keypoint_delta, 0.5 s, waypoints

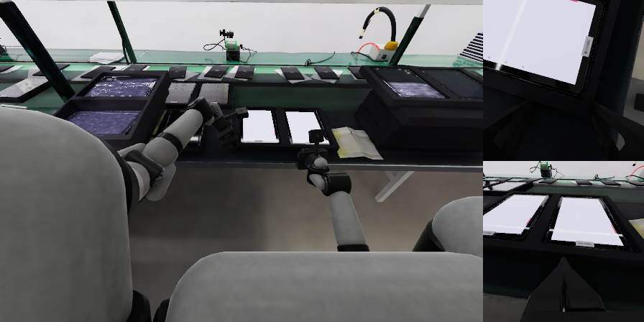R 241 488 521, -8 38 92, 100 0 9, 0. L -27 485 586, 48 86 16, 25 4 -97, 90. Base. Camera 499, 0 72 69, 100 -1 0

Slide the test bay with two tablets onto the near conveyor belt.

R500502505501501499501501499 L500499501500500504502501495 B500500500
